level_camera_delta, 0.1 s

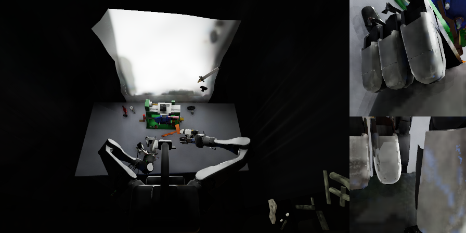R 82 1205 580, -67 6 74, -36 -90 -26, 14, tips 40 94 67, 43 53 72, 26 76 4, 40 74 -8, 53 73 -26. L -206 1267 519, -60 71 37, 60 9 80, 88, tips 30 -133 73, 32 -18 78, 20 -73 12, 33 -72 -2, 47 -71 -16. Camera 1301, 2 86 51, 100 -2 0

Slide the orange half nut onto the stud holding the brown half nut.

R491509498491513510486t500500500i500500500m500500500 L500500500500500500506t500501500i500499500
